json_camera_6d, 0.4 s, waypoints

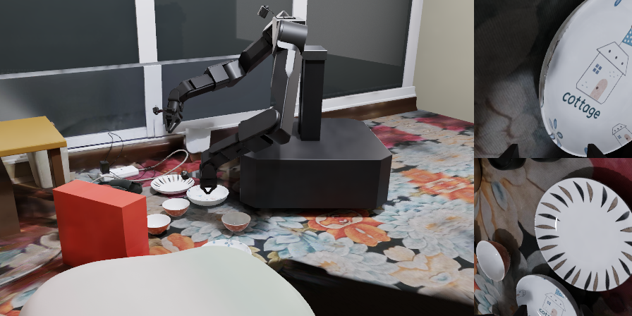R -317 -131 2236, -20 95 -26, 22 30 93, 27. L -119 124 1946, -7 67 74, -9 -74 67, 36. Base. Camera 890, 0 -94 -34
{"right": {"position": [-0.317, -0.131, 2.236], "rotation": [-0.955, -0.124, 0.270, 0.224, 0.299, 0.928], "gripper": 0.027}, "left": {"position": [-0.119, 0.124, 1.946], "rotation": [-0.993, 0.024, -0.114, -0.095, -0.739, 0.668], "gripper": 0.036}, "base": [0.000, 0.000, 0.000]}

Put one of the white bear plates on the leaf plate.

{"right": {"position": [-0.317, -0.131, 2.236], "rotation": [-0.955, -0.110, 0.277, 0.234, 0.297, 0.926], "gripper": 0.028}, "left": {"position": [-0.111, 0.147, 1.984], "rotation": [-0.993, 0.029, -0.118, -0.102, -0.729, 0.677], "gripper": 0.037}, "base": [0.000, 0.000, 0.000]}
